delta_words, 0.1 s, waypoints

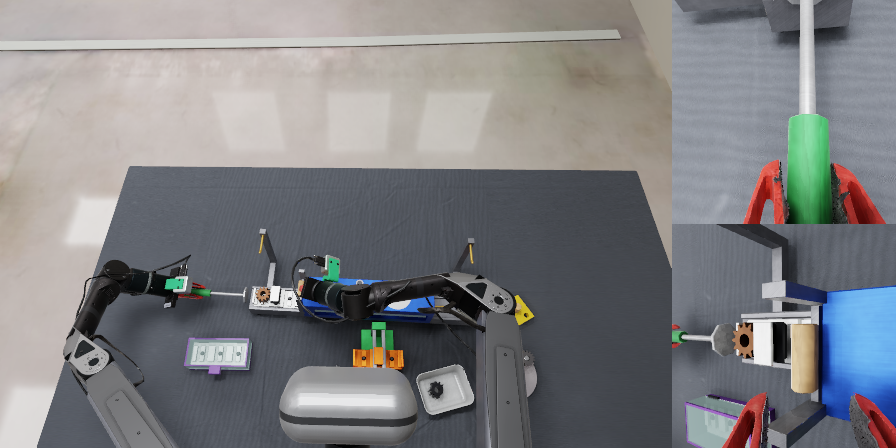R -94 1070 390, -49 77 40, 83 56 -5, 37. L -415 1179 429, 72 70 6, -7 16 -99, 18. Camera 1261, -2 88 48, 100 2 0

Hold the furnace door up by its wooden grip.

R left 11 down 24 away 16 tipleft 1 close 7 L up 1 near 1 tipaway 0 close 18
